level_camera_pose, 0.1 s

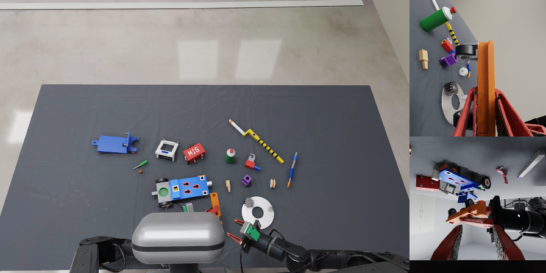R 122 1024 148, -78 41 47, -52 0 -86, 46. L 57 1044 219, 72 10 68, 34 -91 -23, 16. Camera 1208, 2 89 45, 100 -2 0
R531756287422541547448500414046 L514761305572510568534409477016

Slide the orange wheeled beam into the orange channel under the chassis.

R531756287422541547448500414045 L515761305570510571534408480000
